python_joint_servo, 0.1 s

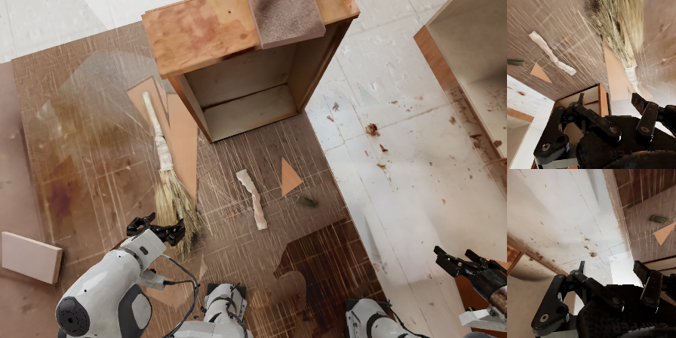R joints -6 -64 -5 -163 -1 127 -11, 345 -369 398, 48 -1 -88, 1 100 -1, 87. L joints -1 -55 32 -154 14 128 22, 355 489 376, 47 -7 -88, 11 99 -2, 88. Camera 404 225 1095, 18 2 -98, 10 -100 0
right.servo_j([-0.110, -1.115, -0.092, -2.841, -0.025, 2.224, -0.189])
right.gripper.move(0.087)
left.servo_j([-0.019, -0.963, 0.564, -2.696, 0.238, 2.241, 0.387])
left.gripper.move(0.088)

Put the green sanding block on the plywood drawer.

left.servo_j([-0.083, -0.978, 0.590, -2.737, 0.223, 2.273, 0.461])
